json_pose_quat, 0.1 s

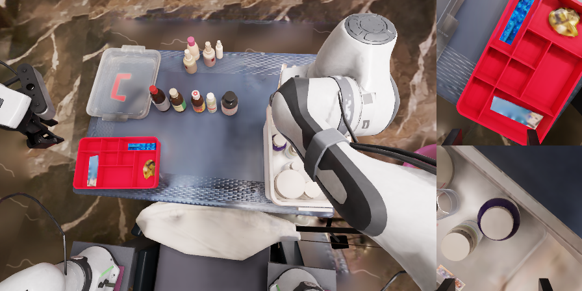R 514 -273 239, -2 1 -100, 72 70 0, 65. L 404 374 310, -1 0 -100, -84 -55 0, 52. Camera 264 -94 862, 24 6 -97, 9 -100 -4
{"right": {"position": [0.514, -0.273, 0.239], "rotation": [0.010, -0.388, -0.921, -0.002], "gripper": 0.065}, "left": {"position": [0.404, 0.374, 0.310], "rotation": [0.001, 0.880, -0.475, -0.004], "gripper": 0.052}}

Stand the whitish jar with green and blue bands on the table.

{"right": {"position": [0.472, -0.315, 0.208], "rotation": [0.002, -0.492, -0.871, 0.003]}, "left": {"rotation": [0.001, 0.880, -0.476, -0.003]}}
